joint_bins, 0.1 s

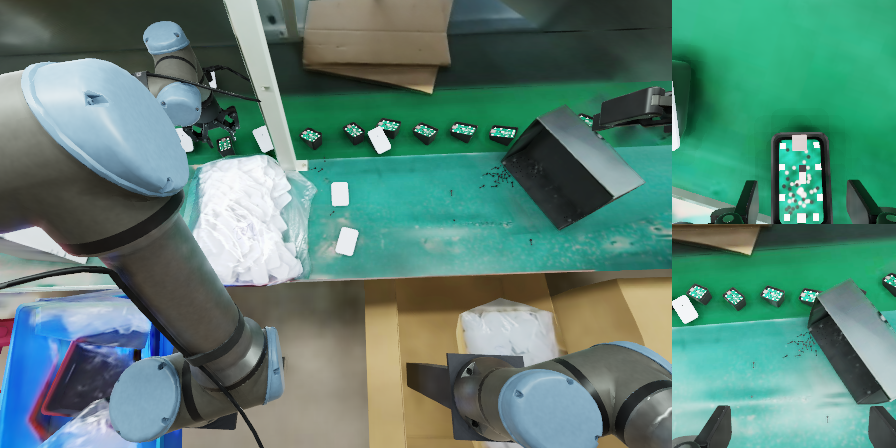R joints -73 -53 -112 -79 83 16, 366 -370 417, 46 -1 -89, -2 -100 0, 87. L joints -73 -118 -101 -53 91 -6, 614 355 38, 0 0 -100, 39 -92 0, 60. Camera 75 1 765, 37 3 -93, 3 -100 -2

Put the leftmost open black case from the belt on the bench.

128 128 128 128 128 128 255 128 126 127 130 128 128 174
